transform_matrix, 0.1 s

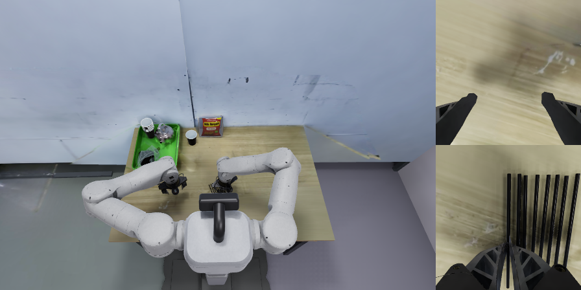R 363 -46 14, 0 1 -100, -35 94 1, 7. L 330 226 78, 0 0 -100, -35 94 0, 81. Camera -195 12 1309, 56 -2 -83, -1 -100 1
right matrix: -0.938 -0.347 -0.003 0.363 -0.347 0.938 0.006 -0.046 0.000 0.007 -1.000 0.014; gripper: 0.007
left matrix: -0.935 -0.353 0.002 0.330 -0.353 0.935 -0.004 0.226 0.000 -0.004 -1.000 0.078; gripper: 0.081

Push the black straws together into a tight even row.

right matrix: -0.938 -0.345 -0.001 0.361 -0.345 0.938 0.005 -0.042 -0.001 0.005 -1.000 0.028; gripper: 0.010
left matrix: -0.935 -0.353 0.002 0.330 -0.353 0.935 -0.004 0.225 0.000 -0.004 -1.000 0.078; gripper: 0.082
